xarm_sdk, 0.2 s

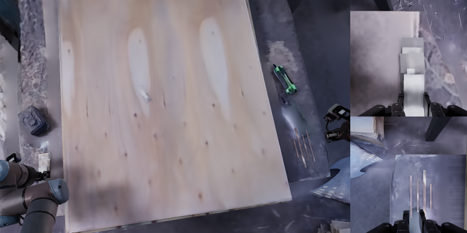R 501 -570 164, 0 0 -100, 0 100 0, 18. L 519 534 28, 0 0 -100, 0 100 0, 32. Camera 392 17 1141, 26 -4 -96, -14 -99 0
right.set_servo_cartesian([500.8, -569.8, 164.1, 179.8, -0.2, 179.9])
right.set_gripper_position(172)
left.set_servo_cartesian([518.6, 533.8, 27.9, 179.9, 0.0, 179.7])
left.set_gripper_position(311)

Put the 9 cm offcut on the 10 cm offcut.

right.set_servo_cartesian([500.8, -569.8, 164.1, 179.9, -0.1, 179.8])
right.set_gripper_position(174)
left.set_servo_cartesian([518.6, 533.0, 25.9, 180.0, -0.1, 179.7])
left.set_gripper_position(4)
